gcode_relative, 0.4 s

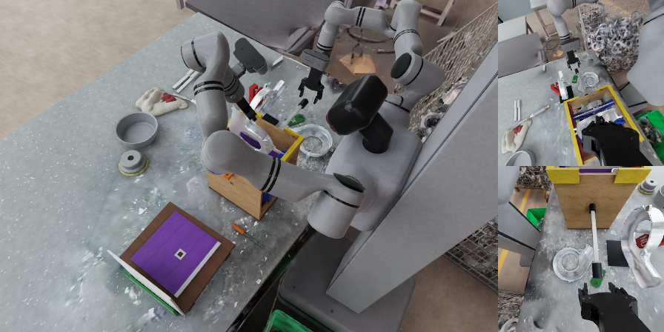R 312 -332 147, 1 26 -97, 100 -4 0, 59. L 339 44 374, -6 -43 -90, -92 37 -11, 4. Camera -27 595 1090, 31 -46 -83, -83 -56 0

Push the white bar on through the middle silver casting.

T1 G91 G1 X0.0 Y0.0 Z0.0 A0.0 B0.0 C0.0 S60.0
T2 G91 G1 X5.0 Y-7.3 Z-47.4 A2.4 B2.0 C0.1 S0.0
